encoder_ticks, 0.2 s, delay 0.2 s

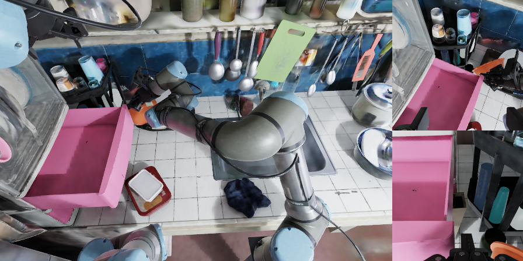R joints -47 -123 -78 -27 126 -33, 580 277 283, 0 81 -58, 100 0 0, 0. L joints -75 -69 -61 -107 96 -8, 348 284 692, 52 25 -82, 43 -90 0, 88. Camera -105 -18 934, 63 -1 -77, -4 -100 -2
1515,649,1159,1741,3485,1670,0,1197,1263,1352,835,3144,1951,88

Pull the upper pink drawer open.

1501,669,1134,1739,3497,1657,0,1197,1263,1352,835,3144,1951,88
